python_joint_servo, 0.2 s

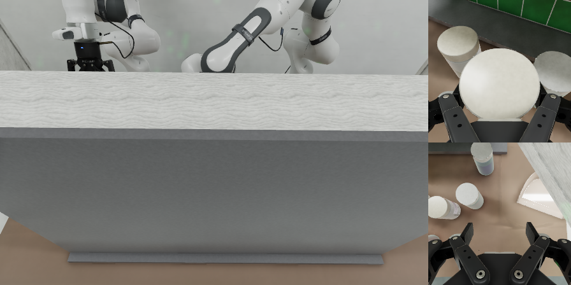R joints 10 -59 -16 -158 -16 127 6, 374 -447 274, 47 0 -88, 0 -100 1, 87. L joints -40 17 -17 -109 68 114 -117, 543 20 153, 70 39 -59, 47 -88 -2, 76. Camera 1055 -30 879, -60 0 -80, -1 100 1
right.servo_j([0.168, -1.037, -0.278, -2.759, -0.286, 2.223, 0.112])
right.gripper.move(0.087)
left.servo_j([-0.697, 0.292, -0.298, -1.894, 1.185, 1.981, -2.038])
left.gripper.move(0.076)

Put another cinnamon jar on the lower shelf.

right.gripper.move(0.088)
left.servo_j([-0.597, 0.135, -0.286, -1.920, 1.141, 2.159, -1.786])
left.gripper.move(0.035)
